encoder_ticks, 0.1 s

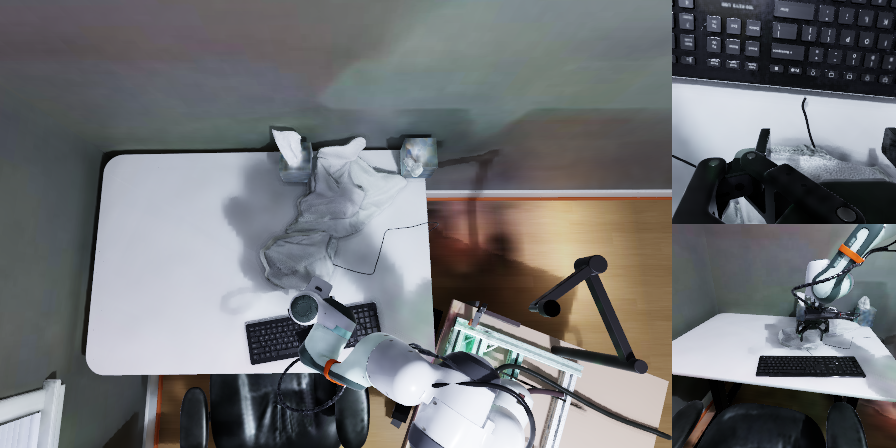R joints -12 20 1 -128 -3 150 44, 543 -106 86, 1 -2 -100, 80 60 0, 85. Camera 456 -134 1493, 8 -18 -98, -93 -37 -1
1909,2278,2062,597,2013,3753,2548,85

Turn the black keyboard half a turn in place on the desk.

1911,2384,2055,666,2033,3782,2594,85
